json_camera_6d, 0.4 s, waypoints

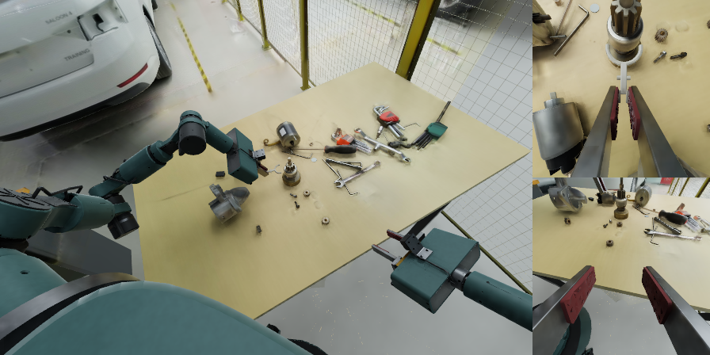R 277 150 536, -43 -18 88, 78 -58 26, 44. L -8 -20 731, 60 40 69, 17 79 -60, 8. Base. Head 29 56. Camera 650, -16 -57 -80
{"right": {"position": [0.277, 0.150, 0.536], "rotation": [-0.461, -0.796, -0.392, 0.776, -0.576, 0.258], "gripper": 0.044}, "left": {"position": [-0.008, -0.020, 0.731], "rotation": [0.781, -0.474, -0.406, 0.167, 0.786, -0.595], "gripper": 0.008}, "base": [0.000, 0.000, 0.000], "head": [0.498, 0.973]}

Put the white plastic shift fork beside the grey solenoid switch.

{"right": {"position": [0.277, 0.150, 0.536], "rotation": [-0.461, -0.796, -0.392, 0.775, -0.576, 0.258], "gripper": 0.045}, "left": {"position": [-0.058, -0.118, 0.784], "rotation": [0.746, -0.542, -0.388, 0.327, 0.805, -0.496], "gripper": 0.002}, "base": [0.000, 0.000, 0.000], "head": [0.498, 0.973]}
